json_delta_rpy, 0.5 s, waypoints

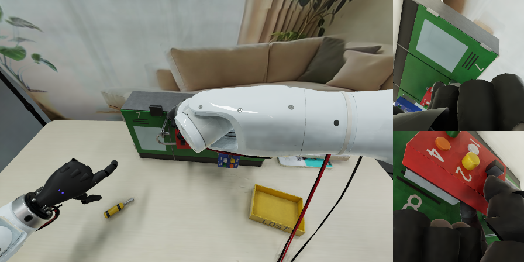R 545 37 228, 2 30 -95, -100 1 -1, 22, tips -5 -137 190, -3 -165 188, -20 -127 109, -5 -129 101, 11 -124 92. L 442 287 171, 66 -24 -71, 57 -45 69, 95, tips -65 75 187, -56 184 194, -34 122 110, -15 126 104, -3 128 97. Camera 161 -12 613, 71 1 -70, 0 -100 -1

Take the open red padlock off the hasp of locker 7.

{"right": {"position": {"x": -6.6, "y": 28.3, "z": 8.3}, "rotation": {"roll": -1.5, "pitch": -0.6, "yaw": 0.0}, "grip": 0.00, "thumb": {"thumb_x": -0.5, "thumb_y": -0.1, "thumb_z": 0.2}, "index": {"index_x": -0.1, "index_y": -0.2, "index_z": 0.1}}, "left": {"position": {"x": -0.3, "y": 3.2, "z": -0.9}, "rotation": {"roll": 0.2, "pitch": 0.0, "yaw": 0.1}}}
